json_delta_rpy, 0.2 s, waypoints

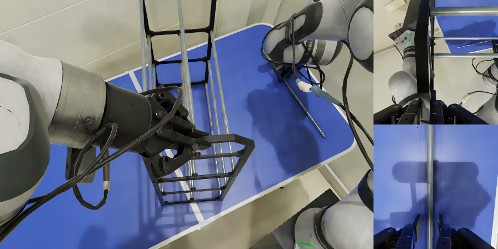R 455 -574 17, 1 0 -100, -14 -99 0, 30. L 273 -63 494, -36 -66 -66, 88 -48 0, 12. Camera 143 47 918, 35 -23 -91, -55 -84 0

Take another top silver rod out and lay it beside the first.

{"right": {"position": {"x": -6.0, "y": 4.7, "z": 65.9}, "rotation": {"roll": 0.1, "pitch": 0.5, "yaw": 0.0}, "grip": 0.33}, "left": {"grip": 0.00}}
